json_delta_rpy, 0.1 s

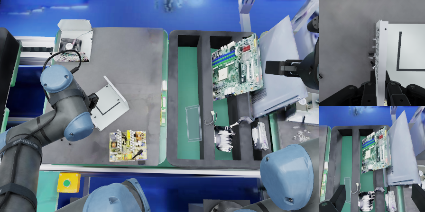R 374 -295 444, 48 -1 -87, -3 -100 0, 88. L 369 269 72, 0 0 -100, 68 -74 0, 12. Camera 90 2 992, 32 1 -95, 1 -100 0

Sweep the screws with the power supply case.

{"left": {"position": {"x": -4.3, "y": 4.7, "z": -0.4}, "grip": 0.13}}
